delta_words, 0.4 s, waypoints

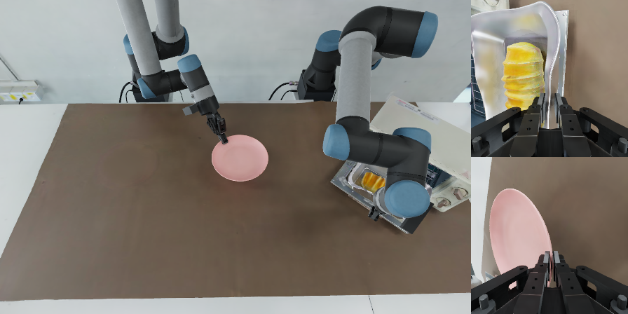R -30 783 608, 41 71 -58, -41 71 57, 4. L 455 752 352, 32 86 39, -56 50 -66, 13. Camera 890, 2 83 56, 100 -2 0

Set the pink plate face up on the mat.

R down 37 tipaway 0 close 4 L right 20 up 1 away 25 tipaway 0
